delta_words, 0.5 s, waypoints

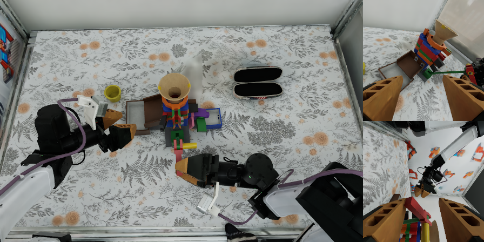R -10 684 185, -99 -2 11, 1 -100 -7, 57. L -157 694 317, 79 33 52, 62 -43 -66, 71. Camera 845, -1 91 42, 100 1 0

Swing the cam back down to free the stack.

R up 2 tipaway 0 open 11 L right 0 tipaway 0 open 1
